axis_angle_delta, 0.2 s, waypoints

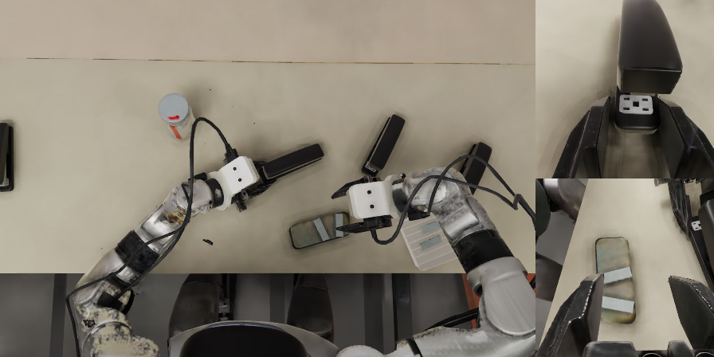R 228 -143 99, -15 69 -71, 98 21 -1, 46. L 300 -24 12, 40 -78 -48, -89 -46 1, 29. Camera 153 -2 855, 16 -3 -99, 3 -100 3

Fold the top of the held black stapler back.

right position: 1.3 8.9 -0.3; rotation: -0.22 -0.22 0.95 1.3; gripper: 4.5
left position: -4.2 8.0 1.6; rotation: -0.22 -0.08 -0.97 11.5; gripper: 0.0
